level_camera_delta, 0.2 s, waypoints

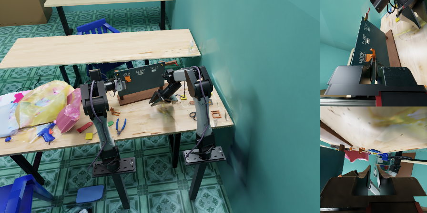R -47 882 878, -65 74 -18, 44 17 -88, 19. L -201 782 959, 85 14 51, 20 80 -57, 7. Camera 974, 0 72 70, 100 0 0

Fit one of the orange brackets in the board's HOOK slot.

R500500500500500500501 L496489507525495511493
